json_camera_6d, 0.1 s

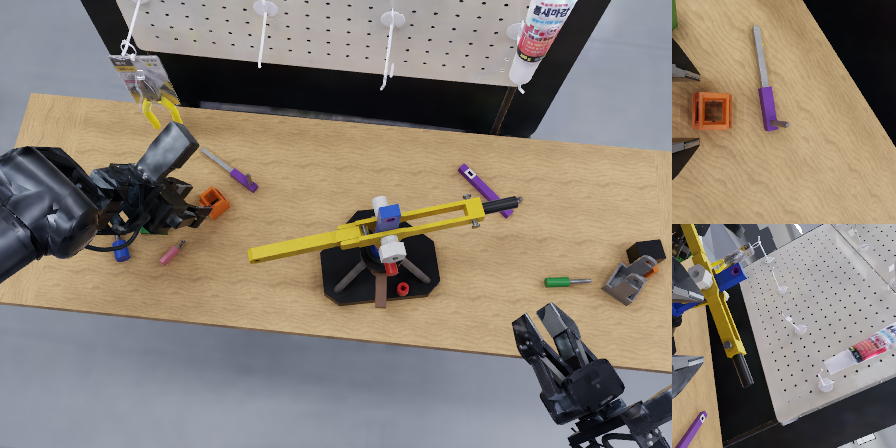R 251 121 846, -46 -82 34, 80 -22 56, 42. L -225 -33 1063, 38 0 93, 67 69 -27, 44. Camera 1164, 0 -36 -93
{"right": {"position": [0.251, 0.121, 0.846], "rotation": [0.387, -0.525, -0.758, 0.800, -0.217, 0.560], "gripper": 0.042}, "left": {"position": [-0.225, -0.033, 1.063], "rotation": [0.641, -0.721, -0.265, 0.669, 0.693, -0.269], "gripper": 0.044}}

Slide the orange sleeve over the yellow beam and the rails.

{"right": {"position": [0.251, 0.121, 0.846], "rotation": [0.386, -0.525, -0.758, 0.800, -0.218, 0.559], "gripper": 0.043}, "left": {"position": [-0.215, -0.033, 1.084], "rotation": [0.653, -0.714, -0.251, 0.668, 0.700, -0.252], "gripper": 0.051}}
